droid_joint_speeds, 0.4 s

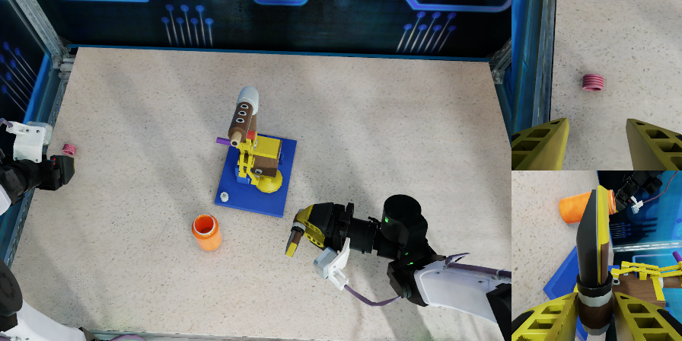R joints 24 93 22 49 -47 -97, 270 -54 102, 28 93 -25, 24 18 95, 28. L joints 32 103 58 -9 24 27, 398 476 59, 65 -5 -75, -6 -100 1, 48. Camera 34 34 826, 43 1 -90, 4 -100 1

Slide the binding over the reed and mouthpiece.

[0.00, 0.00, 0.00, 0.00, 0.00, 0.00, 1.00, 0.01, 0.08, -0.01, 0.09, 0.01, 0.01, 0.48]
